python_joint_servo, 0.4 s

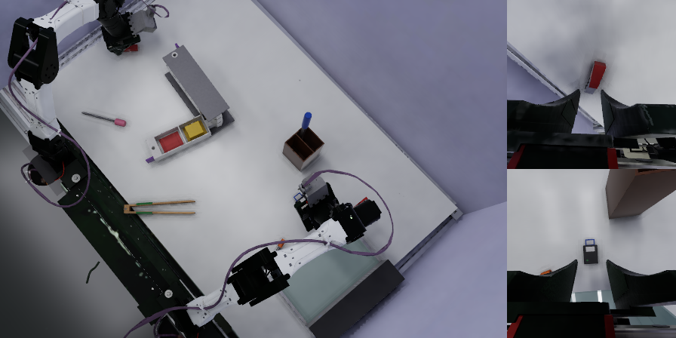R joints -12 134 114 -75 -46 -96, 452 -295 61, 9 71 -70, 99 -11 0, 58. L joints 24 120 88 -54 5 48, 352 469 19, 12 -5 -99, -41 -91 0, 41. Camera 199 -348 1356, 15 18 -97, 75 -66 0
right.servo_j([-0.204, 2.330, 1.994, -1.309, -0.794, -1.683])
right.gripper.move(0.058)
left.servo_j([0.419, 2.087, 1.540, -0.938, 0.094, 0.833])
left.gripper.move(0.041)

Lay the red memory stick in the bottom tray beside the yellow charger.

left.servo_j([0.419, 2.047, 1.670, -1.109, 0.094, 0.832])
left.gripper.move(0.042)
